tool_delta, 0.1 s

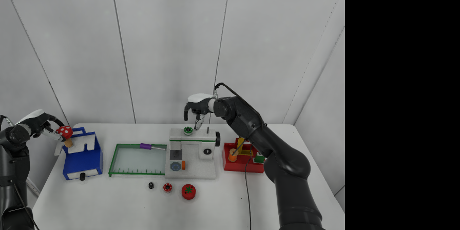R 70 609 617, -43 86 -27, -53 0 85, 52, tips -62 116 175, -56 190 167, -41 122 106, -59 127 97, -85 124 93. L -420 585 549, 45 87 20, -38 -2 93, 59, tips -4 112 189, -5 192 181, 5 124 115, 24 130 113, 45 130 116. Camera 828, -1 67 74, 100 1 0

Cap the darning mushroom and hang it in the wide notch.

R500500500500500500506t500501500i500499500r500500500l500500500 L506498501502501499454t500499500i500500500
